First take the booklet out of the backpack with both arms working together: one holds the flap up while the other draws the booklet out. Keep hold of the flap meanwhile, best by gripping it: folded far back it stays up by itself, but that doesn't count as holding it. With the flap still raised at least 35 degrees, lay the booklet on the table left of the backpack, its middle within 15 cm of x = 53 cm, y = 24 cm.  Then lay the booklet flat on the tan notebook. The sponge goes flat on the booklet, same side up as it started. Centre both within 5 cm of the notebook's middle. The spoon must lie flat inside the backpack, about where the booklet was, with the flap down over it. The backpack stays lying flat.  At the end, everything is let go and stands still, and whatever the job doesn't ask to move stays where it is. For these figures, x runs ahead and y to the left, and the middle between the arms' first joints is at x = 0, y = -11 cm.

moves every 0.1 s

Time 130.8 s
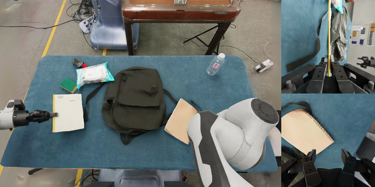C566 R567673279489599498532502405055e533554183 L389686304588542523540409511005e392570237

R542504478
R543504478499499497500
R548504478499499497500
R539505480500499497500
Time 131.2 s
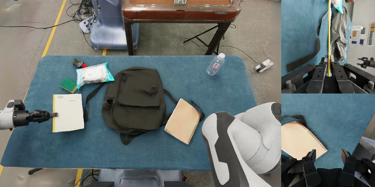C566 R578672276491600499533501406055e533553185 L389686304588542523541409511005e392570237

R540506481
R541507482499498497500
R546507481499498497500
R538507484
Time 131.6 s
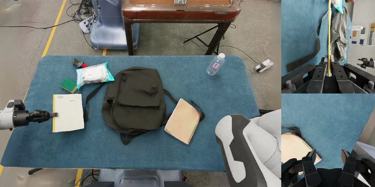C566 R592672273495600499534501406055e534552188 L389686304588542523541409511005e392570237

R539506485499499499500
R541505486499499499500
R544505486500498498500
R537505487
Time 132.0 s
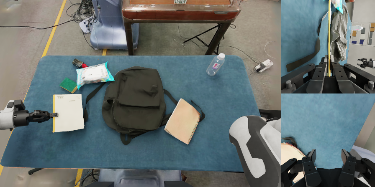C566 R602672271498600500535501406055e537551191 L389686304588542523540409511005e392570237

R533506487
R528506488
R525505489499499499500
R522505490
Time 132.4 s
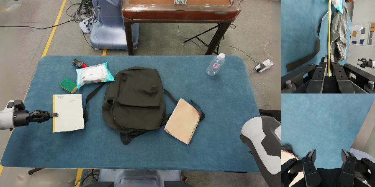C566 R612672269499600501536501407055e541550195 L389686304588542523540409511005e392570237

R518505490e511498505
R514505490
R512505490
R509504492
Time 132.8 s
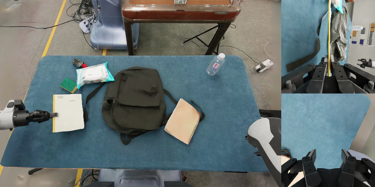C566 R617673268500600501535501406055e544550196 L389686304588542523540409511005e392570237

R508504492
R509504492499498500500
R507504492
R505505492
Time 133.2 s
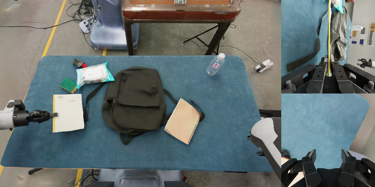C566 R619672268500600501536501407055e545549197 L389686304588542523540409511005e392570237

R503505492
R501505492
R501504491
R501504491
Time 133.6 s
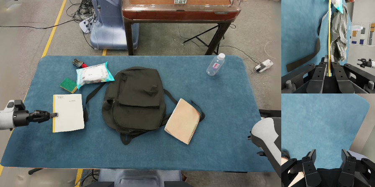C566 R620673267500600501537501407055e546549197 L389686304588542523540409511005e392570237

R501503492
R499503494
R498503495
R497502497
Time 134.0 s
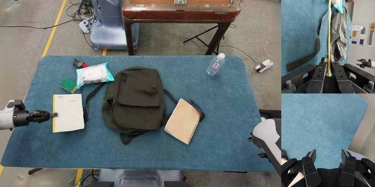C566 R620674266499600500537500407055e546549197 L389686304588542523540409511005e392570237

R498500499
R499499500
hold
hold
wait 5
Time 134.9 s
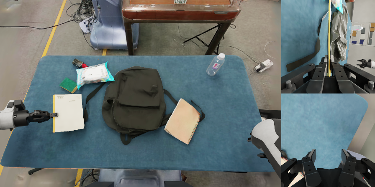C566 R620674266500600500537500407055e545549197 L389686304588542523540409511005e392570237

hold
hold
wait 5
L513494501500502500495
L527488501500504500495
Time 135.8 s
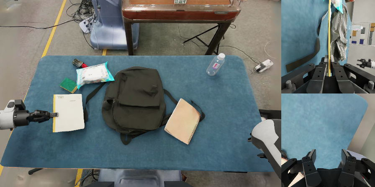C566 R620674266500600500537500407055e545549197 L389686304588542523540409511005e392570237

L540482500500505500495
L536481498500504500495
L538478496500504501495
L538477495499504501495
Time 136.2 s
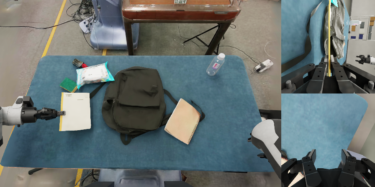C566 R620674266500600500537500407055e545549197 L401683306590541517540409507005e397567237

L542475495499504501495
L534479495498503502495
L537481495498503502495
L540483495498503502495
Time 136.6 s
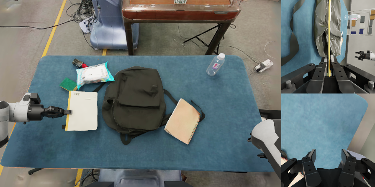C566 R620674266500600500537500407055e545549197 L412678305591541512541409503005e403563235

L545483496497503501495
L536486496497502501495
L537488496497502501495
L539490495497503501495
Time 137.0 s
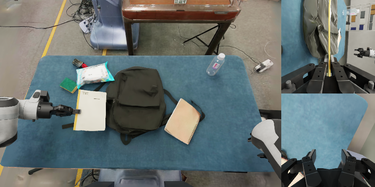C566 R620674266500600500537500407055e545549197 L423676305591541507541409501005e407561233

L544491495497504501495
L536492496497503502495
L538493496497503502495
L539493497498503502495
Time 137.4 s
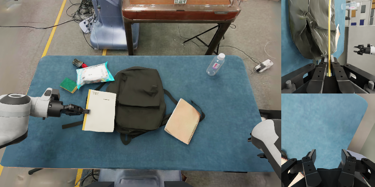C566 R620674266500600500537500407055e545549197 L436675305591541501541409498005e411559233

L544493497498504501495
L535494496497503502495
L537494496497503502495
L538494497497503502495
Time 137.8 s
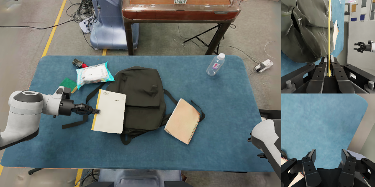C566 R620674266500600500537500407055e545549197 L447675305591541497541409496005e415558233

L543493497498504502495
L535494497498503502495
L537494497498503502495
L538494497497503502495
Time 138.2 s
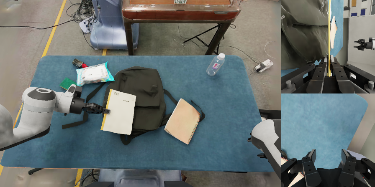C566 R620674266500600500537500407055e545549197 L459675305591541492541409494005e418558234

L543494497497504502495
L535494497497503502495
L536494498498503502495
L537495499498503501495
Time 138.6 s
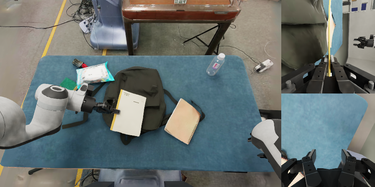C566 R620674266500600500537500407055e545549197 L472674304590541486540409492005e422558235

L542495499498504501495
L534495500498503501495
L536496501498504502495
L538496503498504502495
